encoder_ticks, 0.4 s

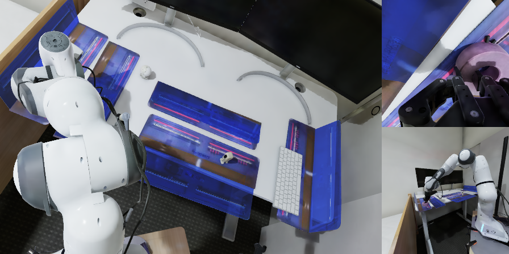R joints -1 16 12 -118 -4 149 1, 645 122 31, 25 6 -97, -24 97 0, 23. Camera -10 -4 994, 42 -31 -85, -14 -95 28
2039,2232,2180,711,2001,3749,2058,23

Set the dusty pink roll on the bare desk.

2034,2166,2176,711,2014,3686,2094,0
